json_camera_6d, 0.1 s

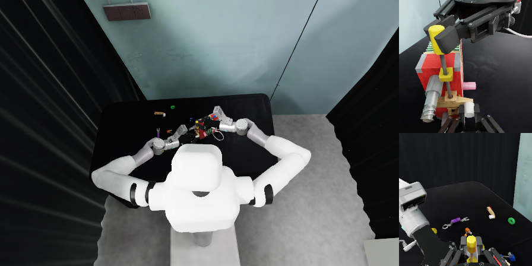R -10 -60 1255, -93 -12 35, 28 -84 46, 14. L -19 26 1340, 81 -19 55, 47 78 -42, 15. Camera 1278, 0 -48 -88
{"right": {"position": [-0.010, -0.060, 1.255], "rotation": [-0.243, -0.530, -0.812, 0.282, -0.840, 0.464], "gripper": 0.014}, "left": {"position": [-0.019, 0.026, 1.340], "rotation": [0.344, -0.601, -0.721, 0.467, 0.776, -0.424], "gripper": 0.015}}

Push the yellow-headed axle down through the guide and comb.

{"right": {"position": [-0.010, -0.056, 1.262], "rotation": [-0.246, -0.530, -0.811, 0.280, -0.840, 0.464], "gripper": 0.000}, "left": {"position": [-0.019, 0.026, 1.340], "rotation": [0.344, -0.601, -0.722, 0.467, 0.776, -0.424], "gripper": 0.000}}
